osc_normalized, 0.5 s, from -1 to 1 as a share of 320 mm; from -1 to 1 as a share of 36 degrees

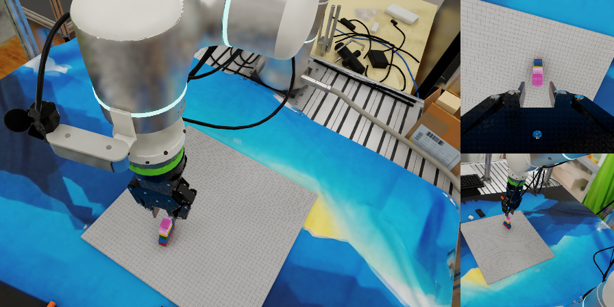R 618 4 103, -1 0 -100, 20 -98 0, 33. Camera 845 200 689, -57 -22 -79, -48 87 10

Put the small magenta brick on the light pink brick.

[-0.022, -0.019, 0.073, 0.000, -0.002, -0.001, 0.29]
